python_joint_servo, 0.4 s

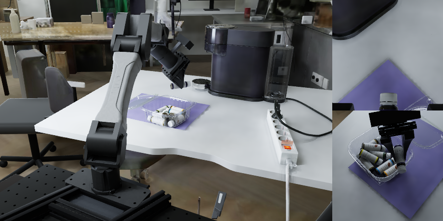R joints 17 141 126 -42 35 49, 577 101 113, 60 -42 -68, -65 -75 -11, 20. Camera -466 -406 500, 81 44 -39, 48 -88 0
arm.servo_j([0.292, 2.456, 2.203, -0.728, 0.610, 0.864])
arm.gripper.move(0.020)

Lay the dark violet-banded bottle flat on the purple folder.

arm.servo_j([0.219, 2.738, 2.585, -0.695, 0.422, 0.488])
arm.gripper.move(0.007)
